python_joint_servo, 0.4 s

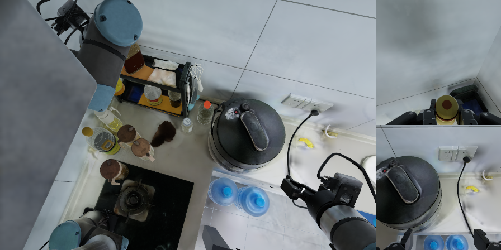R joints -72 -53 -113 -77 81 -163, 373 -370 427, 48 -2 -88, -2 -100 1, 87. L joints -94 -95 -72 -90 132 -250, 564 317 530, 22 65 -73, 95 -31 1, 30. Camera 268 -62 1020, 30 8 -95, 26 -97 0
right.servo_j([-1.260, -0.925, -1.970, -1.342, 1.409, -2.846])
right.gripper.move(0.087)
left.servo_j([-1.636, -1.656, -1.252, -1.566, 2.299, -4.367])
left.gripper.move(0.030)

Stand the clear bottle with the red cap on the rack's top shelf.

left.servo_j([-1.559, -1.664, -1.195, -1.550, 2.306, -4.270])
left.gripper.move(0.000)
